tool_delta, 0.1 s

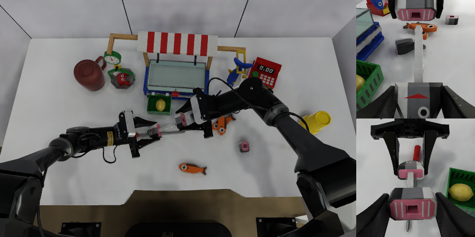R 13 641 204, -80 58 -14, -21 -4 98, 46. L -74 701 185, 89 41 21, 21 4 -98, 46. Camera 757, 0 95 31, 100 0 0

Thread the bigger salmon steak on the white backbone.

R499498509500499500494 L500500500500500500490
